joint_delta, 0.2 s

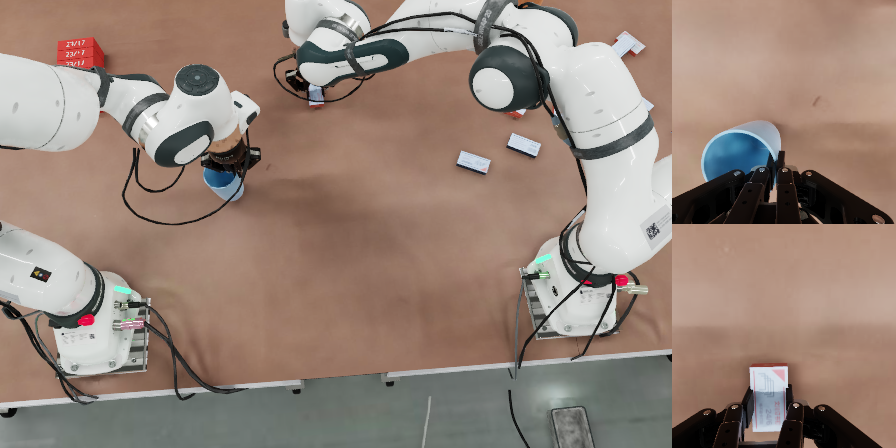R joints 34 56 17 -73 -17 126 52, 506 10 21, 0 -1 -100, 5 -100 1, 35. L joints -28 -3 -26 -153 -2 151 -53, 254 198 106, 0 0 -100, 3 -100 0, 6. Camera -277 4 1184, 34 -2 -94, -8 -100 -1

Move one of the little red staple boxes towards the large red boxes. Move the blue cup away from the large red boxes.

R501507499504500506500465 L503518500502514515491494
